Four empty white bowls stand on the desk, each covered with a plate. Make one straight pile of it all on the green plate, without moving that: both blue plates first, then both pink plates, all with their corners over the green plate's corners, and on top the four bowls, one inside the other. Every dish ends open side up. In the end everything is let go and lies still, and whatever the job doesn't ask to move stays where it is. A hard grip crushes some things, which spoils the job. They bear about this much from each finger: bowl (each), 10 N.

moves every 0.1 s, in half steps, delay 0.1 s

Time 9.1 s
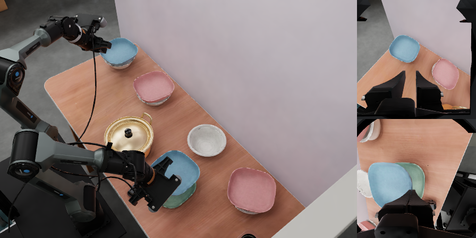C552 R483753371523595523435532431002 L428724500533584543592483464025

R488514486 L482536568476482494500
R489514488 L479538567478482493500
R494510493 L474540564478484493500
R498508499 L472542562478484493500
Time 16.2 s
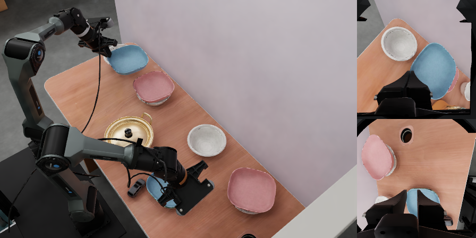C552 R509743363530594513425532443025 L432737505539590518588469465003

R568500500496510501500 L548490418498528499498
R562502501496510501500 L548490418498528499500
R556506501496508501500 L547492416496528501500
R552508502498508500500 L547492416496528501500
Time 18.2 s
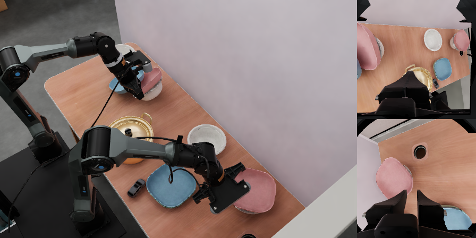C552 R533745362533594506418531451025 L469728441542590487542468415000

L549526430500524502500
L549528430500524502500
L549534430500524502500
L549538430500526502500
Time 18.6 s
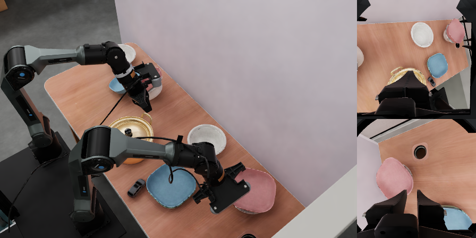C552 R533745362533594506418531451025 L476731429539590481529469410000

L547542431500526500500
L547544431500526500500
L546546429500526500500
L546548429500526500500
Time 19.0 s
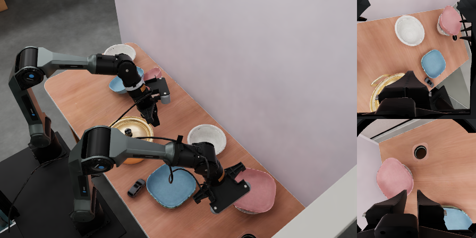C552 R533745362533594506419532451025 L483737417535591476515469406000

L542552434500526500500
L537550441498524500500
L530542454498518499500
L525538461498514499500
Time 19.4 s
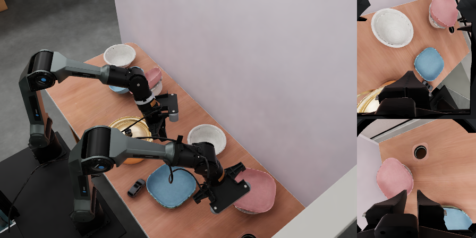C552 R533745362533594506419532451025 L488743409531591472504469405000

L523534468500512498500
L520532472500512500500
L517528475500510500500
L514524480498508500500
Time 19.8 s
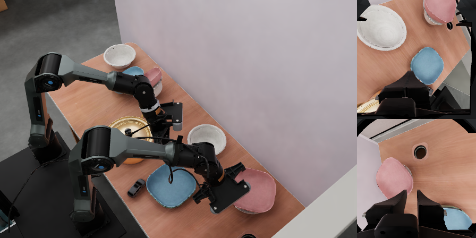C552 R533745362533594506418531451025 L491747404530591470497469405000

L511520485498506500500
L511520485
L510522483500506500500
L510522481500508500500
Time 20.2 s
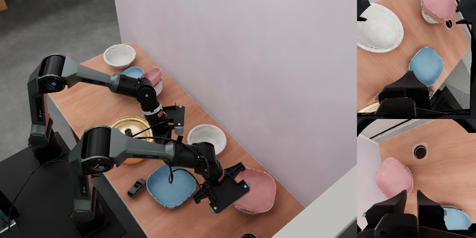C552 R533745362533594506418531451025 L492748402529591469495469405000

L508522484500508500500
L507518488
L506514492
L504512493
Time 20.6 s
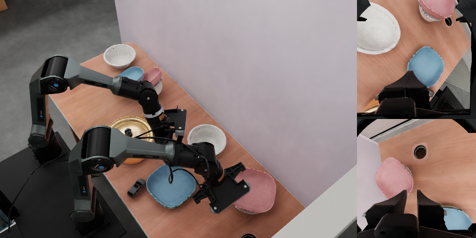C552 R533745362533594506418531451025 L493750401528591469493469405000

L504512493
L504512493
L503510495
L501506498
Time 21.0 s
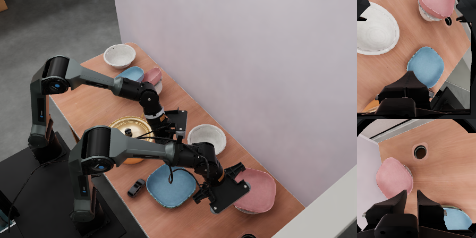C552 R533745362533594506418531451025 L493751400528591468492469405000

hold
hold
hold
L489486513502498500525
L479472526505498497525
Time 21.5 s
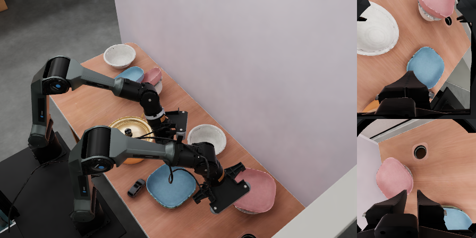C552 R533745362533594506418531451025 L493751400528590468492469405008

L467458543509498496517
L456452556511498495500
L448454566512498497500
L444460567514500497500
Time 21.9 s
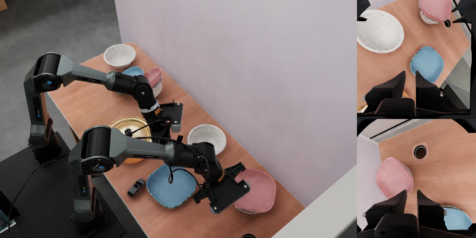C552 R533745362533594506418531451025 L489744406532590472492473404024

L440466568514500497500
L439470571514500497500
L439476571514500499500
L439482571514500499500
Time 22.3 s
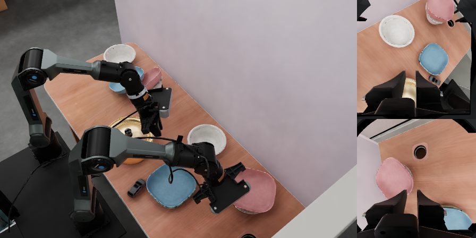C552 R533745362533594506418531451025 L482739416535591477492479403024

L437488571514500497500
L437492571514500497500
L437496571514500497500
L437498571514500497500
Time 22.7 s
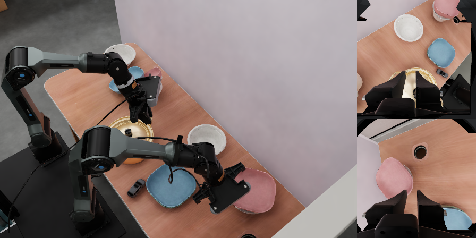C552 R533745362533594506418531451025 L473736428538591484492486401024

L439502571514500497500
L439506571514500497500
L440508568513500495500
L442510568513500495500
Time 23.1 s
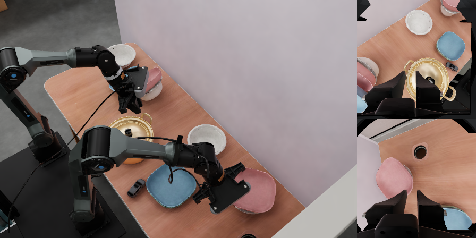C552 R533745362533594506419531451025 L463737440540591490491493401024

L444512567513498493500
L446512567513498493500
L446514565511498493500
L445516563511498493500
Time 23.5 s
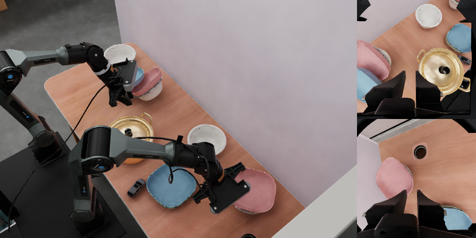C552 R533745362533594506419531451025 L456739449543590495491498400024

L445516563511498493500
L447516562513500493500
L449516560513500493500
L455514552511500493500
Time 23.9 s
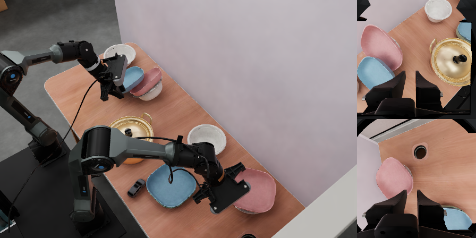C552 R533745362533594506419531451025 L448742460547588500492505400024

L462512540507498496500
L469512532505498497500
L473512525
L476514520501500498500
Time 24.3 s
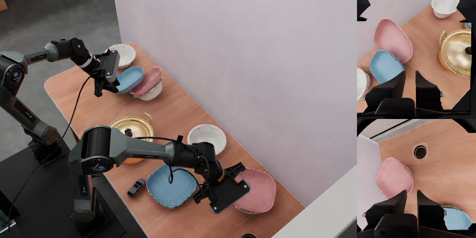C552 R533745362533594506419531451025 L442743468550586506493511401024

L479512515
L482512513
L487510507
L489510505498498500500
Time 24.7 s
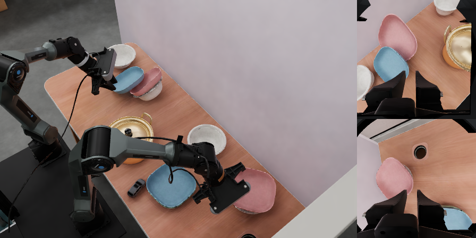C552 R533745362533594506419531451025 L440744471551586507492513401024

L487508507
L486508510
L487510507498498500500
L490508502
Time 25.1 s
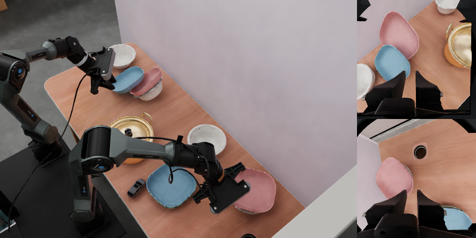C552 R533745362533594506419531451025 L438745473551586508492513401024

L494504499
L495504497
L495506497
L495506497
L497504497
L497504495
L499504494
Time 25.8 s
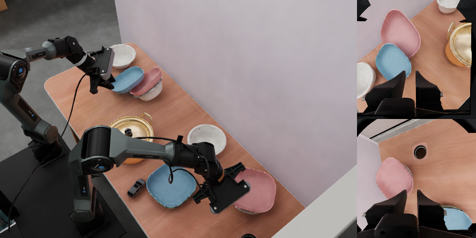C552 R533745362533594506419531451025 L438745473551585508493514401024

L499502496
hold
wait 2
L507512502
L512522505501500498500
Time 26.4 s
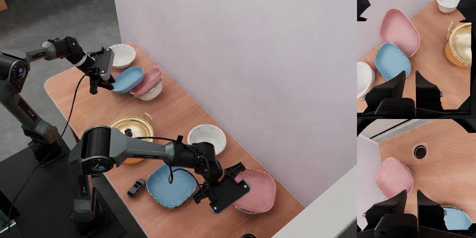C552 R533745362533594506419531451025 L438745473551586507493513401024

L516532506
L520534507503500497500
L522534507503500497500
L522532507
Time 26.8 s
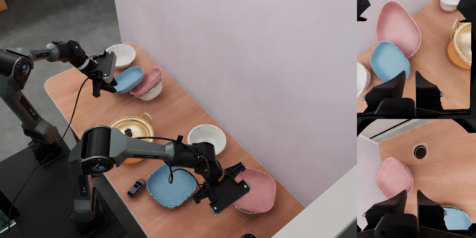C552 R533745362533594506419531451025 L440750473552585507494512401024

L520528505
L520526505
L517520504
L515516503
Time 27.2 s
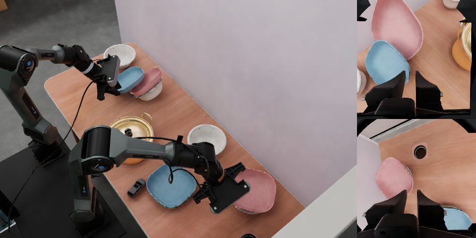C552 R533745362533594506419531451025 L443756474553585508494513401024

L511510502
L506506501
L504502499502502500476
L504502499502502500476
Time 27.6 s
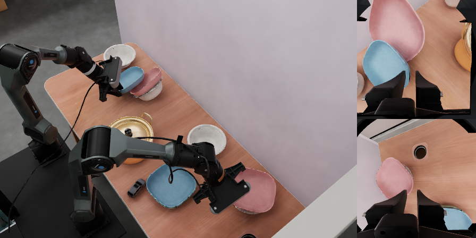C552 R533745362533594506419531451025 L444757475553585508494513401012

L503502497502502500489
L503502497
hold
hold
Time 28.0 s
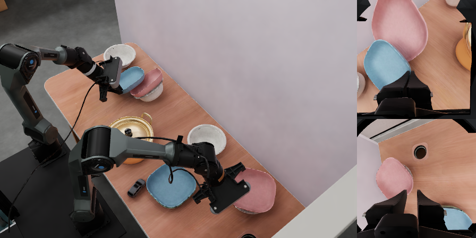C552 R533745362533594506419531451025 L444757475553584509494514401003

L501496498
L501492498
L500486498
L500480500
L500474500
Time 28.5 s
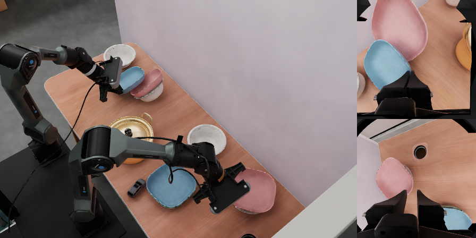C552 R533745362533594506419531451025 L444757475553585509494514401003

L502468500
L502466501
L501464504
L501464504
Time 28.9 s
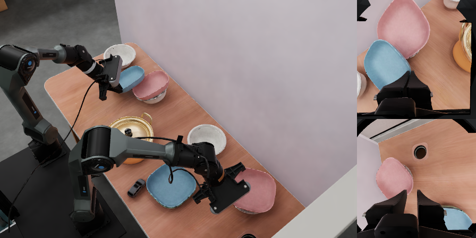C552 R533745362533594506419531451025 L444754474553585508494513401003

L501462504
L501458504
L499456504
L499448504
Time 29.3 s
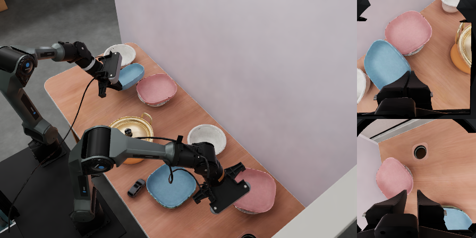C552 R533745362533594506419531451025 L444750474553585508494513401003

L499444504
L499456504
L499470504
L499482502
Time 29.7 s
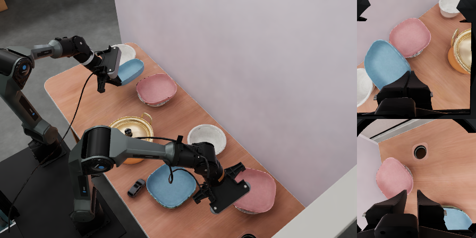C552 R533745362533594506419531451025 L444745475553585508493513401003

L499484504
L499484504
L499484504
L499486504
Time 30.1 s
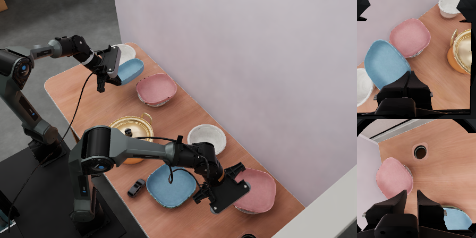C552 R533745362533594506419531451025 L444744475553585508493513401003

L501492504
hold
hold
hold
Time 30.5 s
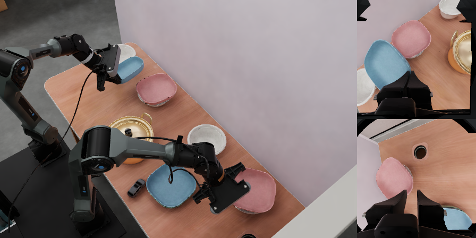C552 R533745362533594506419531451025 L444743475553584509494514401003

hold
L506490482502506500498
L511480462506514501498
L519472442509522504498
L520472429510528506498
L518474423508528506498
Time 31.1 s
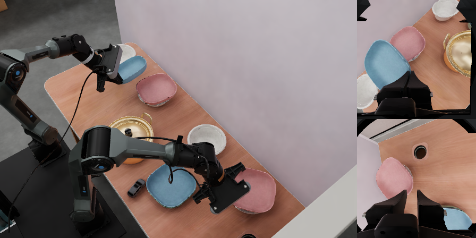C552 R533745362533594506419531451025 L447738470553584509485519403003

L518474422508528506498
L520474423508528506498
L521474425510528506498
L521474427510528506498
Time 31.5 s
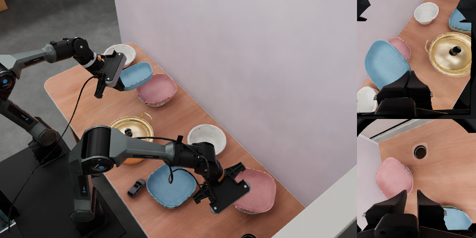C552 R533745362533594506419531451025 L450733456552586503468523408003

L523472426512528505498
L523476426512528505498
L523478424512528505498
L523482424512526505498
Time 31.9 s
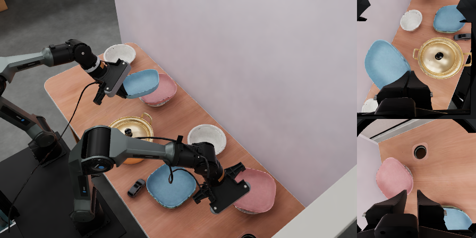C552 R533745362533594506419531451025 L454729444549587500452527417003

L525482426512526505498
L525486426511526503498
L525490426511526503498
L527498423512528505498
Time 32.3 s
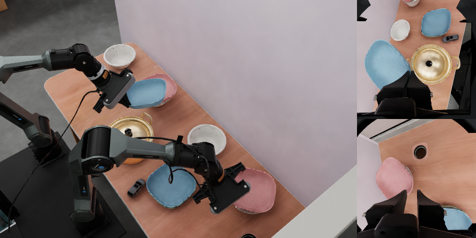C552 R533745362533594506419531451025 L458726429547588498437532429003

L527502423512528505498
L529512425510528508498
L529518425510526508498
L529524425512526507498
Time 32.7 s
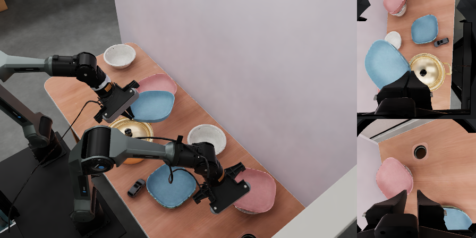C552 R533745362533594506419531451025 L462725418545589496427534441003

L529528427512526505498
L530534429512528505498
L532538430511528503498
L532544430511528503498
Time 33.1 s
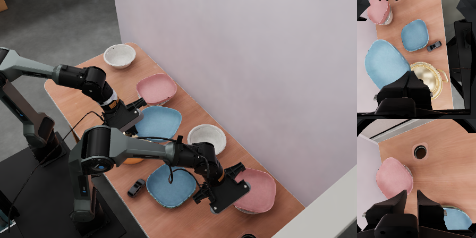C552 R533745362533594506419531451025 L465729405540592495417533456003

L533548432513528501498
L531552435513528501498
L530556437511530502498
L529556441511528502498
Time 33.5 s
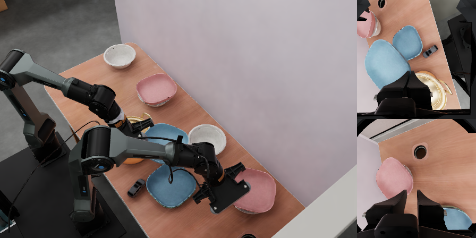C552 R533745362533594506419531451025 L469737394536593495410533472003

L527554450511526502498
L521544460508522500498
L519538469506520501498
L516534473506516499498
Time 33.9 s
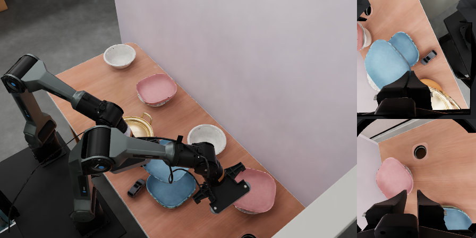C552 R533745362533594506419531451025 L471745387533594495406532486003

L515530478504514499498
L512526481504512499498
L511524485504512499498
L510518489504508499498
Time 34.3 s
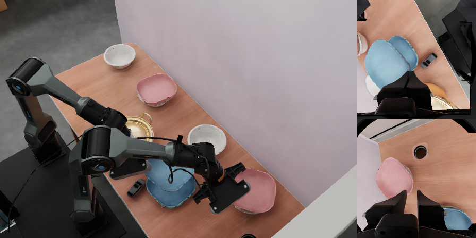C552 R533745362533594506419531451025 L472749384532595494405531492003

L510516489502508500498
L510518489502508500498
L511520487502510500498
L509518487502508500498
